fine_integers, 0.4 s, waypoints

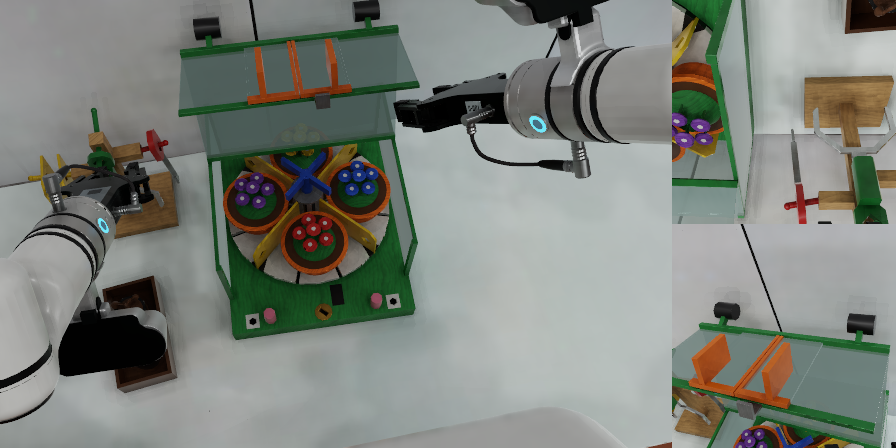R 430 -114 298, 58 33 -74, 31 -94 -16, 37. L 475 196 191, 74 -5 -67, 5 100 -2, 26. Camera 103 35 782, 42 -8 -90, -19 -98 0
43019,-11391,29767,-26868,-3543,-9671,3686,47512,19572,19111,430,23050,-502,2562

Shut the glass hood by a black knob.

46050,-10843,33577,-27474,-2711,-8971,3750,49730,18218,21066,502,24409,-553,2023
